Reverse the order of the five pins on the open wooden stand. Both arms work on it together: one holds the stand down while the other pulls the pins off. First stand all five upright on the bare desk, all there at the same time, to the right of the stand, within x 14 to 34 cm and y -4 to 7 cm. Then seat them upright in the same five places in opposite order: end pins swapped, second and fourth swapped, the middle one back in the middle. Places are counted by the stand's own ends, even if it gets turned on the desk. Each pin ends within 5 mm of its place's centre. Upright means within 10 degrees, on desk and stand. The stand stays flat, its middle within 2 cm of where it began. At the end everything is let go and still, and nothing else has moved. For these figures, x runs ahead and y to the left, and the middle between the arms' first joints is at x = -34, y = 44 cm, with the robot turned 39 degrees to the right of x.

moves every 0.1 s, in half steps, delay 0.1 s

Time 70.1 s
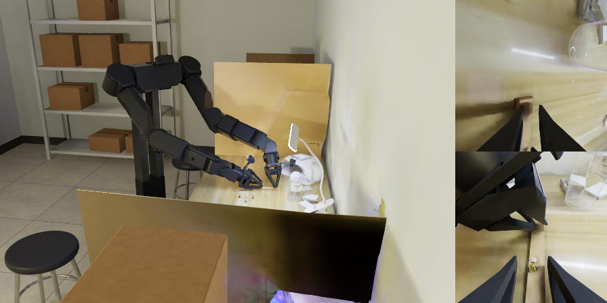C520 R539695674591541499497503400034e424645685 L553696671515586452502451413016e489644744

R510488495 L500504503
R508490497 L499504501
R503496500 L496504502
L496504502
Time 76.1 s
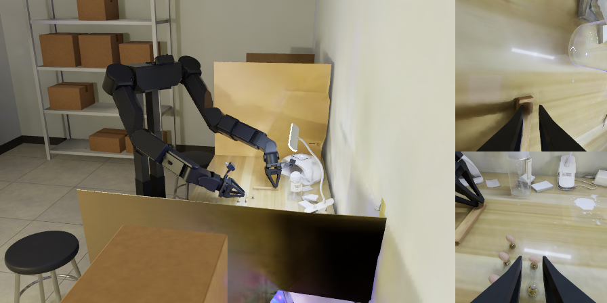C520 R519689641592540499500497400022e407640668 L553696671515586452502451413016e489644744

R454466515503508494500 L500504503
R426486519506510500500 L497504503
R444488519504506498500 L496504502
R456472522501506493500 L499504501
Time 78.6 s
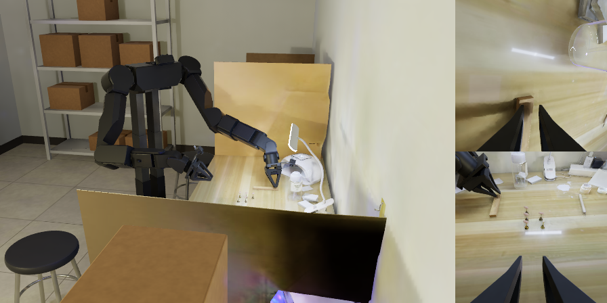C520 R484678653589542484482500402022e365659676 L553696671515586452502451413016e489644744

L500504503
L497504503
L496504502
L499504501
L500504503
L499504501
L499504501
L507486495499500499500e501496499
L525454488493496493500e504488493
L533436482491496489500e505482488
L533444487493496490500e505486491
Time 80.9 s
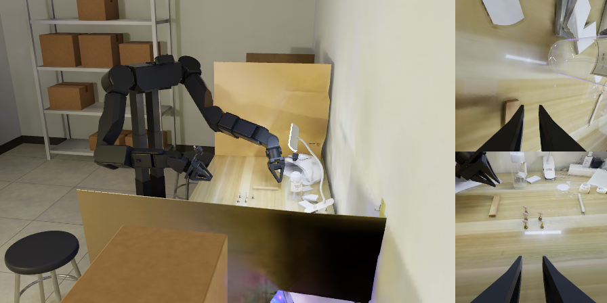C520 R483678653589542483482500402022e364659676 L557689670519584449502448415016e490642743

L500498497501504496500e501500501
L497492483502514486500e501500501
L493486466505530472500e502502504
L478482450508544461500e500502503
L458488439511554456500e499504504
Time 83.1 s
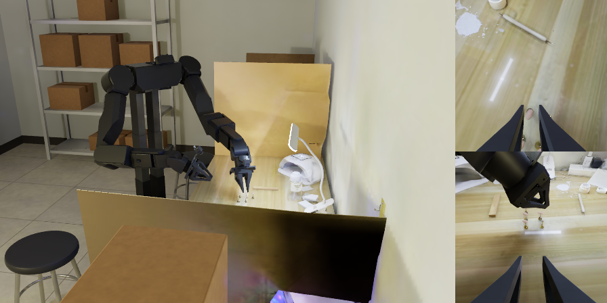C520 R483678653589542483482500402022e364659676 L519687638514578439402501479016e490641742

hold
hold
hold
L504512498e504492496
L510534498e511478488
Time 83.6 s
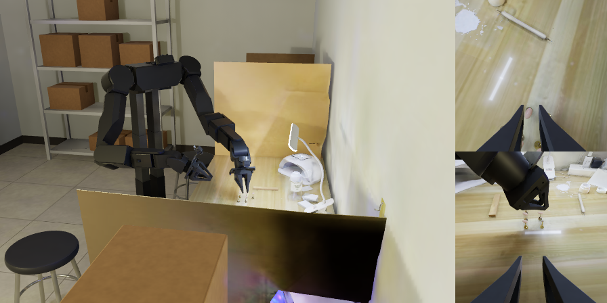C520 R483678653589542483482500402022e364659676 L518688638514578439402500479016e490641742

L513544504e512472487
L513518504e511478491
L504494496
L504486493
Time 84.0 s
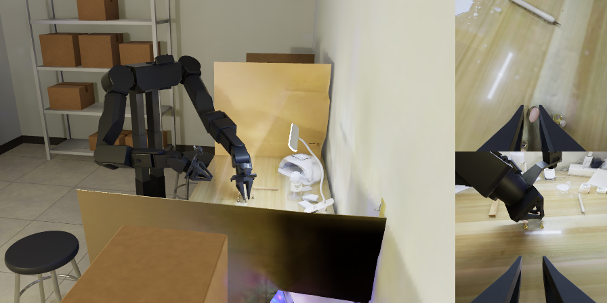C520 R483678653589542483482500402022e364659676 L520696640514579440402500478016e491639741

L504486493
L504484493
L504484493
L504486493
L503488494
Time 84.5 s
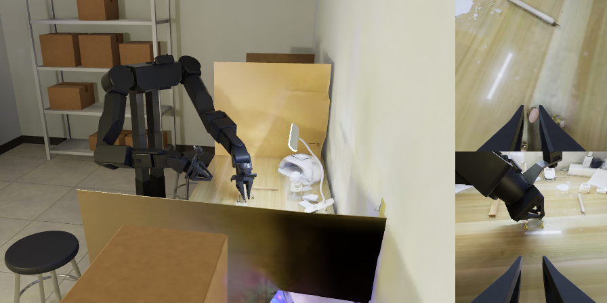C520 R483678653589542483482500402022e364659676 L520695640514579440402500478016e491638741

L501494496
hold
hold
hold
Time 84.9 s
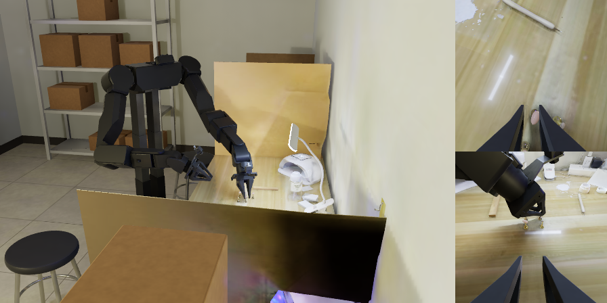C520 R483678653589542483482500402022e364659676 L521694639514579440402501478016e491638740

hold
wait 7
L500500500500500500484
L500500500500500500484
hold
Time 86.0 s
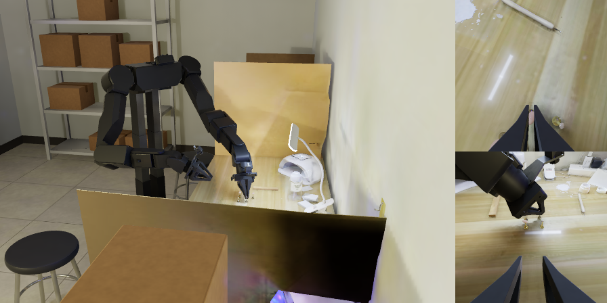C520 R483678653589542483482500402022e364659676 L520694639514579440402500478005e491638740

hold
hold
L501474490
L502452480
L502418491
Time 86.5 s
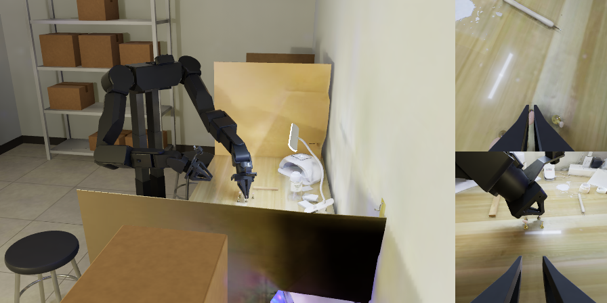C520 R483678653589542483482500402022e364659676 L520693639513580441402501478005e491638740

L502396510
L509424505487498496496
L517474508491496498496
L517498511
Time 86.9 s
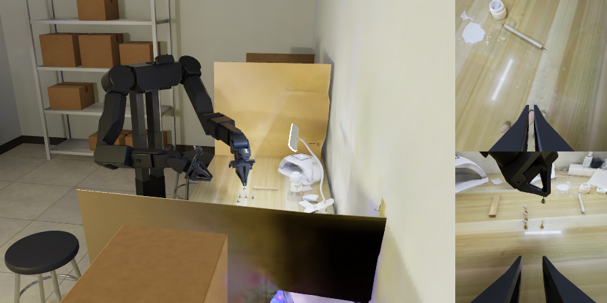C520 R483678653589542483482500402022e364659676 L518679638513579440402501480005e489642742

L513500509
L512500508
L512500508
L509502508
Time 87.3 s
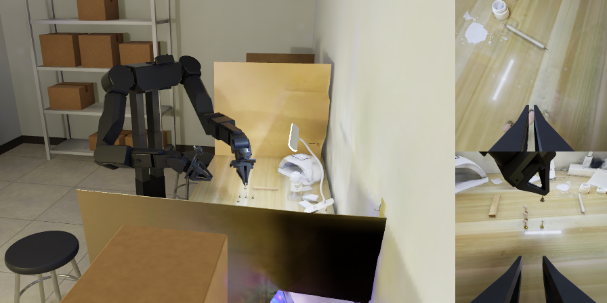C520 R483678653589542483482500402022e364659676 L519678639514579440402501479005e489642742

L504502504
hold
hold
hold
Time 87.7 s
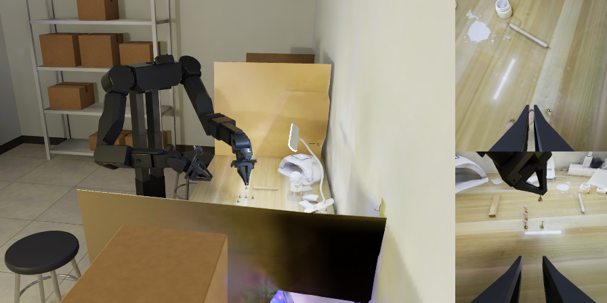C520 R483678653589542483482500402022e364659676 L520679639514579440402501478005e489643743

L507498504500498500496e499502501
L529494513497492500496e496510507
L556490527496484499496e492520512
L578492545494476500496e488528519
L595500566493470502496e485534522
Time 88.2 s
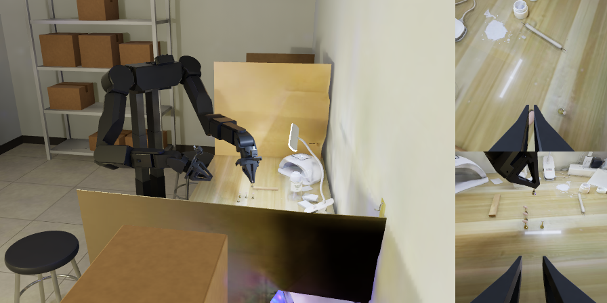C520 R483678653589542483482500402022e364659676 L528678643519578440404501470005e488645744

L604510585496468502496e481536523
L604520599500466503496e482534522
L590524600502466504496e482528519
L568524585502474504496e485522513
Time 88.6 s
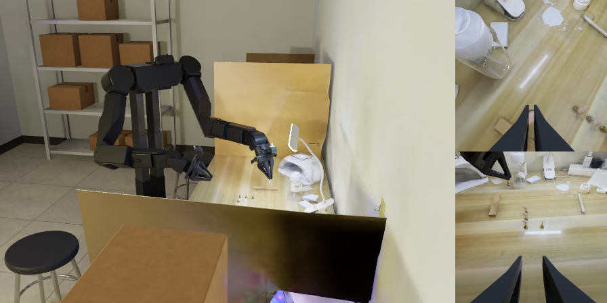C520 R483678653589542483482500402022e364659676 L548680661532578446413501450005e485651748

L539518555500484503496e489514509
L515508522500492500496e494506503
L502500504
hold
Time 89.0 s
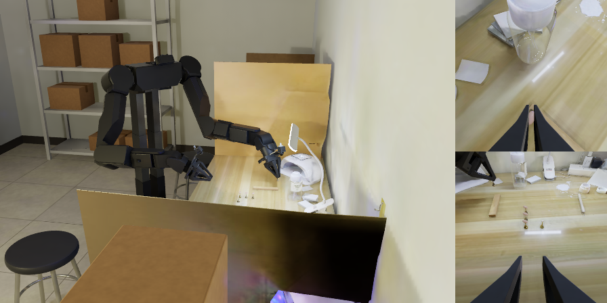C520 R483678653589542483482500402022e364659676 L556684670536579450419500442005e484653750

hold
hold
hold
hold
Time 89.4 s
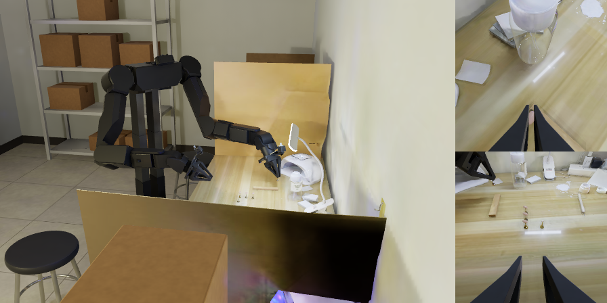C520 R483678653589542483482500402022e364659676 L556683670536578450419500441005e484653750

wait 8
L496524502e496506504
L486570509e486516512
L474592514e484522515
L469576513503502511496e488516510
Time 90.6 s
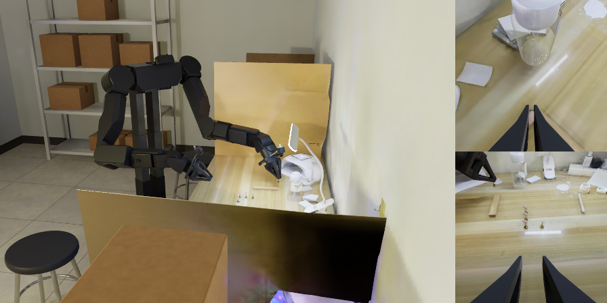C520 R483678653589542483482500402022e364659676 L556688671540576449419503441005e482655751

L480536504503502508496
L489520500503502506496
L489520500503502506496
L489520500503502506496
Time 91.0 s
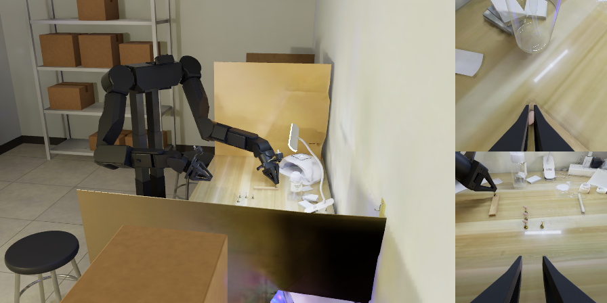C520 R483678653589542483482500402022e364659676 L555692672539577449419501441005e481656752

L489520500503502506496
L490520502503502506496
L490520502503502506496
L490520502
L490520502
L490520502
L489520503503502503514
L490520505503502503512
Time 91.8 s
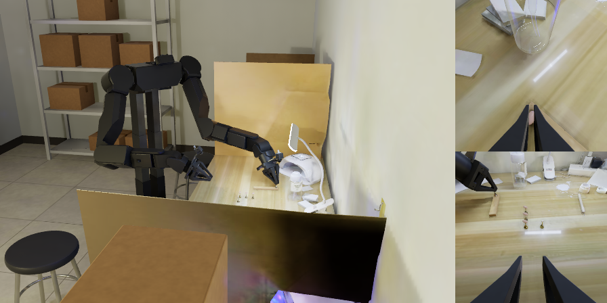C520 R483678653589542483482500402022e364659676 L555692672538577449419501441006e481656752

L492520503502502504509
hold
L508488500
L506488497
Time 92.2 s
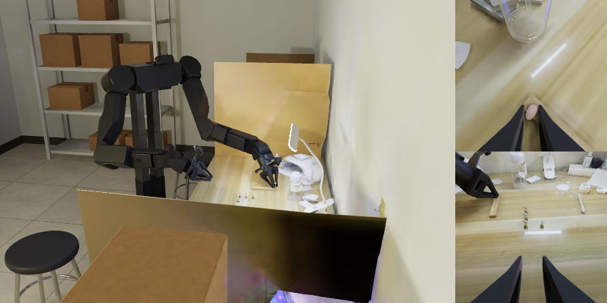C520 R483678653589542483482500402022e364659676 L552696672536579450418500442015e481657752

L500468500
L493446505
L500424506496498496509
L505418507494496495509
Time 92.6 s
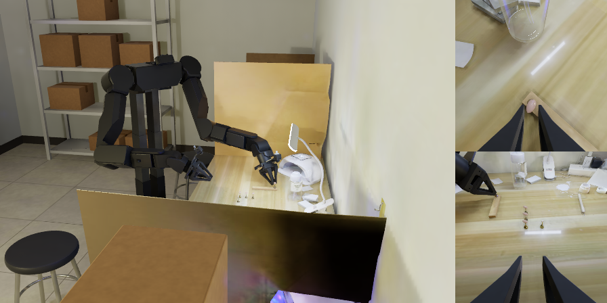C520 R483678653589542483482500402022e364659676 L551692673534581451418500443017e479657752

L512442508494496495506e502504507
L510468504496496496500e509504511
L507494507503500494500
L509500511
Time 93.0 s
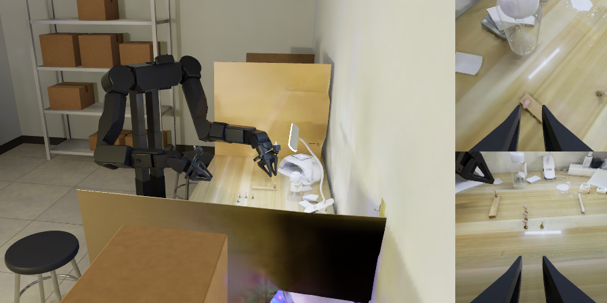C520 R483678653589542483482500402022e364659676 L550683672534579449418498443024e478657751

L507498510
L507496507
L506494505
L506494503
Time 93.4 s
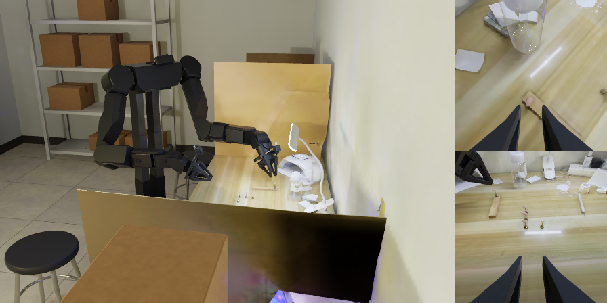C520 R483678653589542483482500402022e364659676 L551683673535579450418499442024e478658752

L504496501
hold
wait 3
L495496493e501498499
L485490472499504499500e506494497
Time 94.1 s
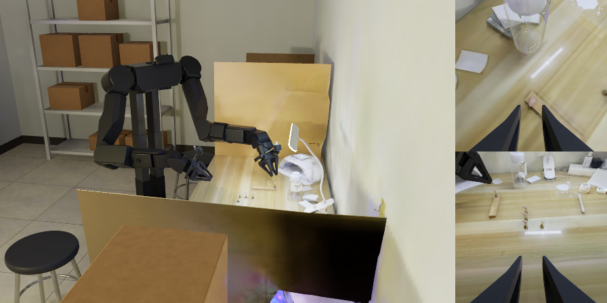C520 R483678653589542483482500402022e364659676 L551683674536579450419500442024e479658752

L467482445496512499500e510488493
L447478421494516500500e515482487
L431482406496520502500e521474484
L421480400499522499500e526468478
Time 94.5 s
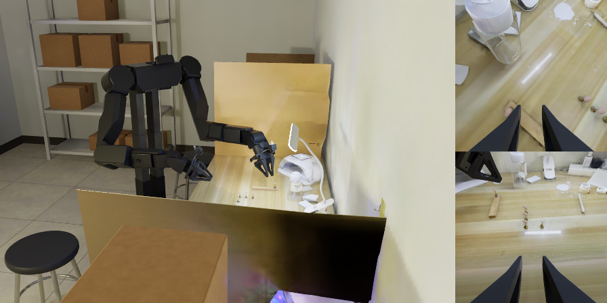C520 R483678653589542483482500402022e364659676 L544680663532576444415497447024e480656751

L414488407501522499500e526464475
L411506420506520500500e525464476
L415524438510518501500e522462476
L426534456514516499500e520462475
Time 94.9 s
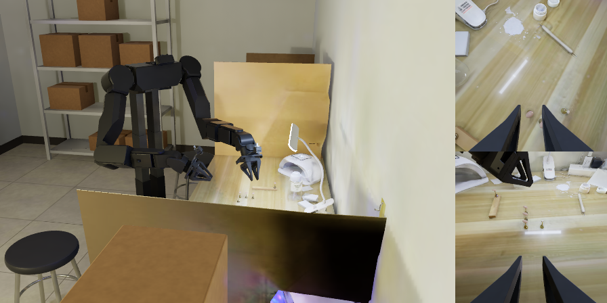C520 R483678653589542483482500402022e364659676 L526677645524575439409495459024e485650747

L442538471517510499500e519462477
L458540483517506497500e516464477
L473534491514504497500e512470481
L484530499513502498500e509476487
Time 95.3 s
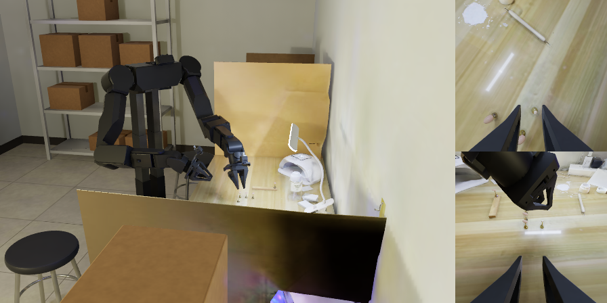C520 R483678653589542483482500402023e364659676 L513684639519580443406498465024e488644743

L496518502510500498500e507482490
L507506501506500497500e505488494
L508498500
L508498500
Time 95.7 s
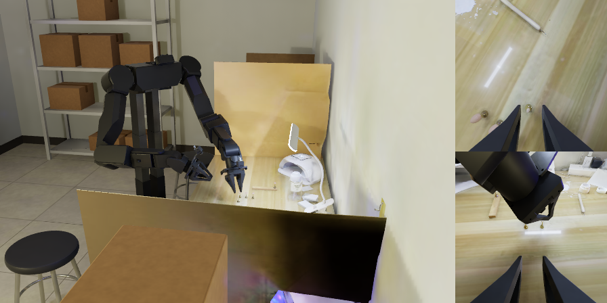C520 R483678653589542483482500402023e364659676 L511687639519583447406500466024e488642742

L508496500
L508498500
L506496500
hold
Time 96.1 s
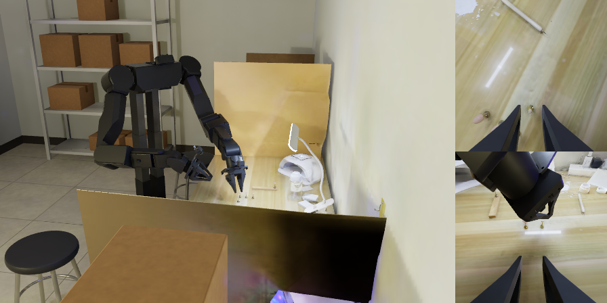C520 R483678653589542483482500402023e364659676 L512687639520583447406500466024e489641741

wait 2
L499516499e500498497
L496542499e501490493
L494552503e501488490
L498538509e498494496
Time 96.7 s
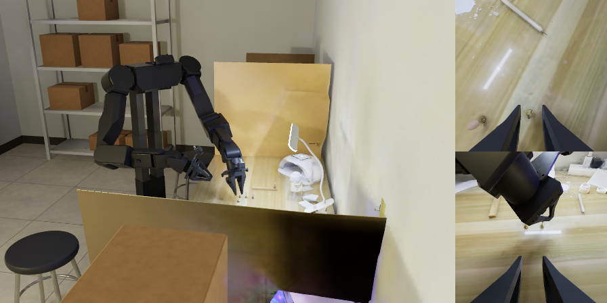C520 R483678653589542483482500402023e364659676 L512691639520582446406499465024e489640741

L496514502
L494496495
L494494495
L491496495
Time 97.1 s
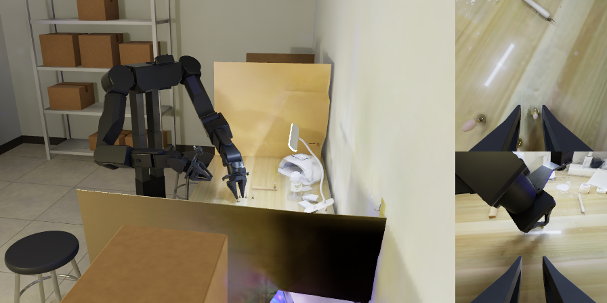C520 R483678653589542483482500402023e364659676 L513694640520583448406501465024e489640740

L490496493
L493498496
L494498497
L494498497
L494498497
L494498497
L496498496
L497498497
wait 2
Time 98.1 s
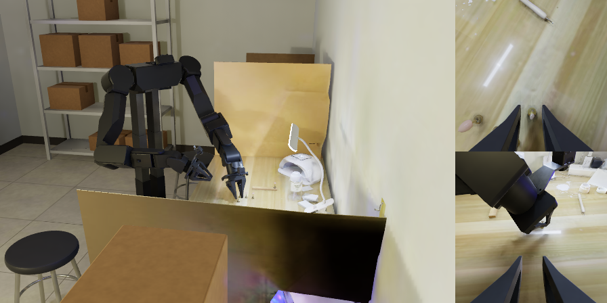C520 R483678653589542483482500402023e364659676 L512694640520583448406501465024e489640740

hold
L500500500499500499477
L501500501499500499477
L501502501500500500490
L503502503
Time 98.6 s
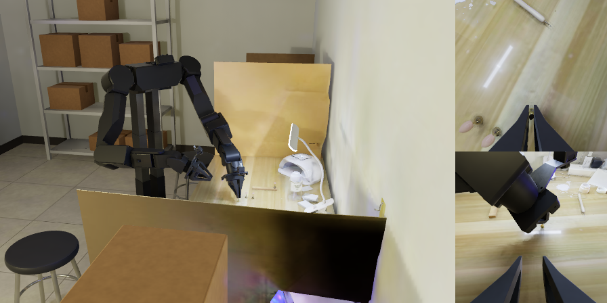C520 R483678653589542483482500402023e364659676 L512693639520582447406501465005e489640740

L502506504
L502506504
L504478493
L508454483
L505422494
L500398508497498500496
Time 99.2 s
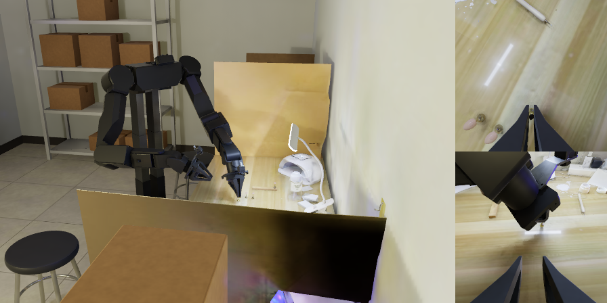C520 R483678653589542483482500402023e364659676 L512690640520584450406501465005e489639740

L500424503491502498496
L503476503493500499496e513506515
L502508507
L503508506
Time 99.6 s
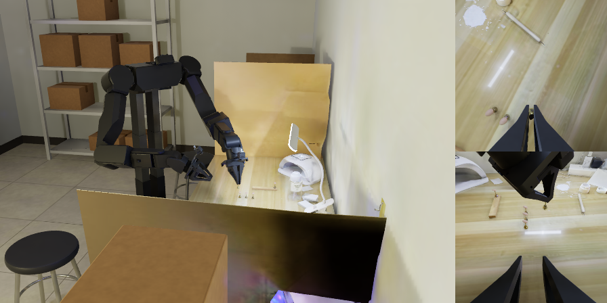C520 R483678653589542483482500402023e364659676 L512678639519583447406499465005e492639742

L503502503
L502502504
L500502503
L503502503
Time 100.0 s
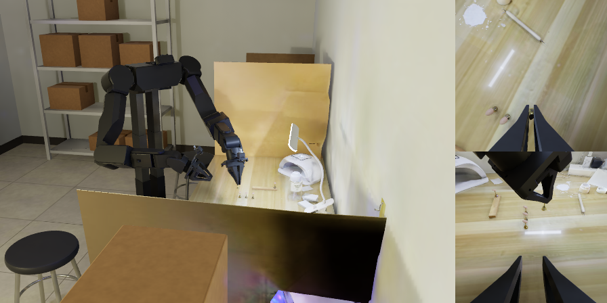C520 R483678653589542483482500402023e364659676 L512678640520583447406500465005e492640742

L501502501
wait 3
L503498500e501500501
L510492501499502499496e500504503
L521482501496502499496e499508504
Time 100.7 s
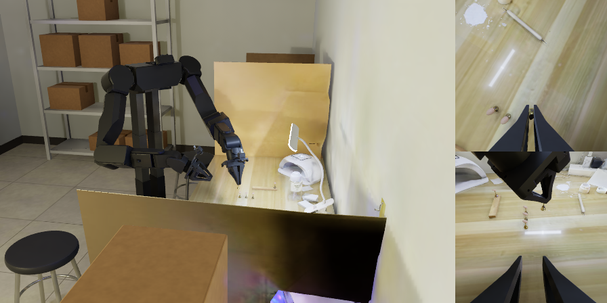C520 R483678653589542483482500402023e364659676 L512678640520583447406501465005e492640743

L533474500492500500496e498512509
L540470504489500500496e495514509
L546470510489500500496e493518510
L553474516489500500496e489520512
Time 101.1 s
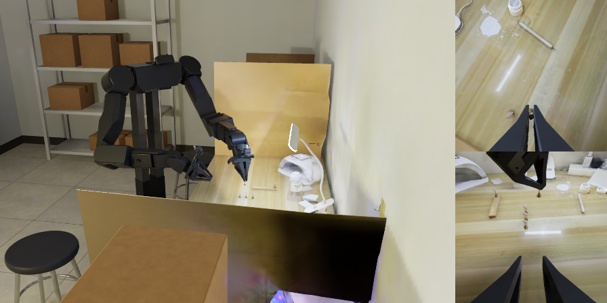C520 R483678653589542483482500402023e364659676 L520674641522580444406502467005e492642744

L559480525490500502496e486522509
L562490536494496503496e483522509
L558500543496496504496e482522508
L549510548497498506496e478522507
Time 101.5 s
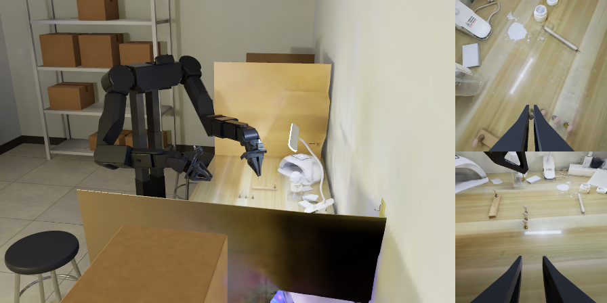C520 R483678653589542483482500402023e364659676 L535672649524578442406505467005e490646747

L545522552499496507496e476522505
L539530555500496508496e476520502
L528534553502496510496e477518501
L517532546502496510496e479514499
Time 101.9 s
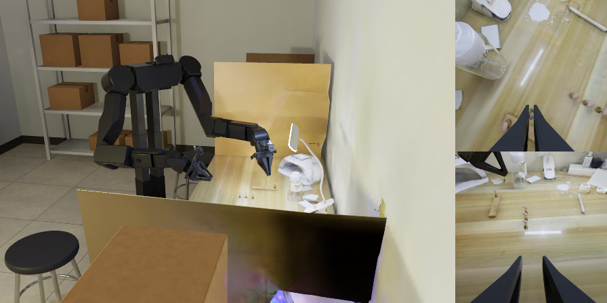C520 R483678653589542483482500402023e364659676 L545678661523580445406504466005e487650749

L510530539503498508496e480512498
L502524527500500508496e484508496
L498514514e487504496
L494504500e491502495
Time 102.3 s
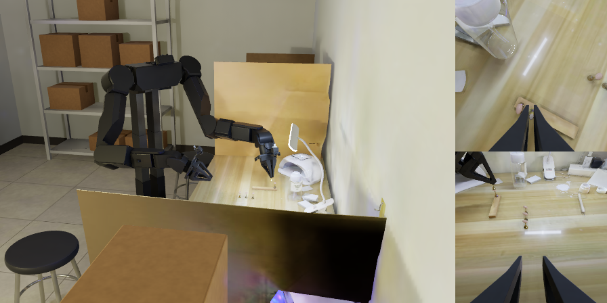C520 R483678653589542483482500402023e364659676 L549684670520583448406501465005e484652749

L491498492
L490498490
L491496492
L493496493
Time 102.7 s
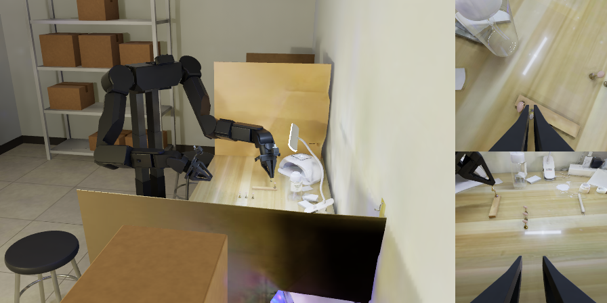C520 R483678653589542483482500402023e364659676 L548684670520583448406500465005e484653749

L494498495
L497498497
hold
hold
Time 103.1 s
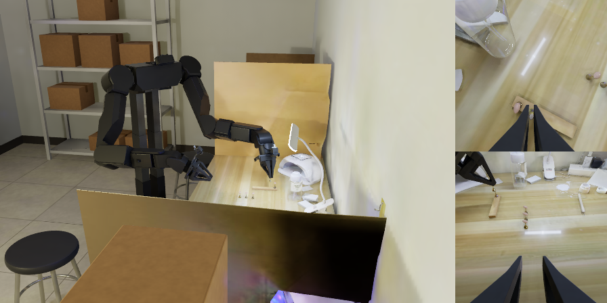C520 R483678653589542483482500402023e364659676 L548684670520582447406500465005e483653749

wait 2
L500524506e497504503
L496566516503498500496e490514510
L488584519e489518515
L478572515505502507496e492516512
L486536509503502506496
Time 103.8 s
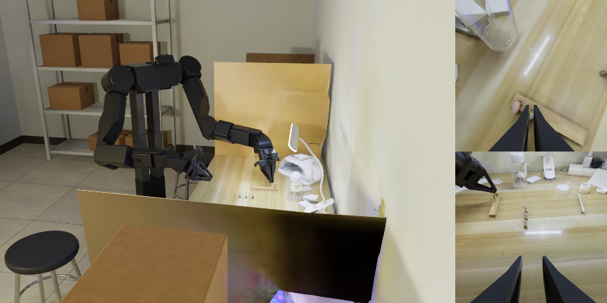C520 R483678653589542483482500402023e364659676 L548691671522581446407502464005e482654750

L493520507
L493520507
L493520507
L493520507
L493520507
L493520507
L493520507
L493520507504500504514
L493520507504500504512
L492520506504502504509
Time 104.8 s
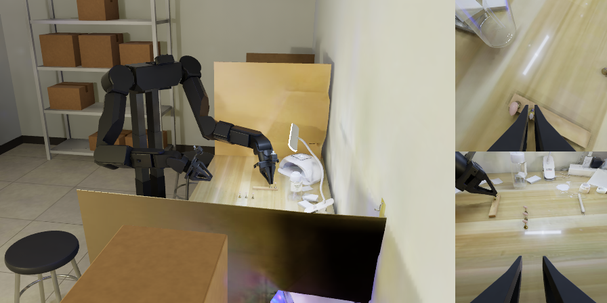C520 R483678653589542483482500402023e364659676 L548693671522582447407501464011e481655750

L494512503
hold
hold
L497472500497500500500
